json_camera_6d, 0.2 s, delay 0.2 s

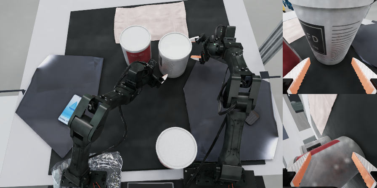R 254 -229 995, -76 -17 62, 34 71 61, 90. L 85 -118 967, 70 -43 57, 68 66 -33, 90. Camera 957, -8 -37 -92
{"right": {"position": [0.254, -0.229, 0.995], "rotation": [0.547, -0.680, 0.489, 0.342, 0.714, 0.611], "gripper": 0.090}, "left": {"position": [0.085, -0.118, 0.967], "rotation": [0.232, -0.618, -0.751, 0.680, 0.655, -0.329], "gripper": 0.090}}

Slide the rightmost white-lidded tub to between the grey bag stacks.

{"right": {"position": [0.247, -0.227, 0.998], "rotation": [0.548, -0.677, 0.492, 0.342, 0.718, 0.607], "gripper": 0.090}, "left": {"position": [0.094, -0.125, 0.972], "rotation": [0.233, -0.617, -0.752, 0.680, 0.656, -0.328], "gripper": 0.090}}
